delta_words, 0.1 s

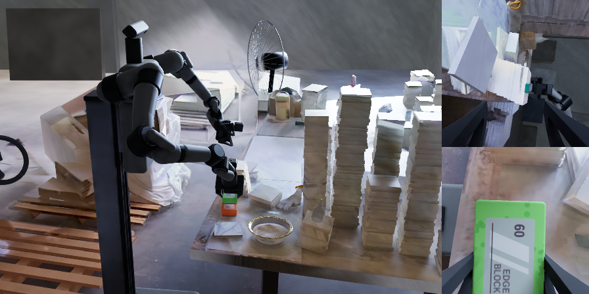R 36 812 1688, 5 87 50, 99 0 -10, 54. L 49 739 2126, 45 27 -85, 13 -96 -23, 54. Camera 881, 0 34 94, 100 0 0

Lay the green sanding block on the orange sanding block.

R left 5 down 14 near 3 tipnear 1 ccw 4 close 11 L right 0 tipaway 0 open 1
